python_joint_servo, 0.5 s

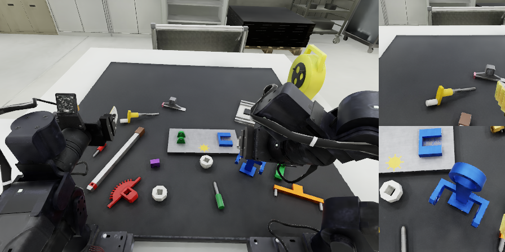R joints 61 47 37 -50 32 53, 179 -135 179, 67 9 -73, 2 -99 -10, 88. L joints 9 1 0 -2 7 0, 245 273 214, 100 -1 -4, -1 -100 1, 88. Camera -155 38 522, 76 -1 -65, 2 -100 4
right.servo_j([1.070, 0.825, 0.639, -0.871, 0.559, 0.918])
right.gripper.move(0.088)
left.servo_j([0.152, 0.017, 0.005, -0.037, 0.116, 0.007])
left.gripper.move(0.088)

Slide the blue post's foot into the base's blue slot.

right.servo_j([1.361, 1.173, 0.740, -1.139, 0.671, 1.473])
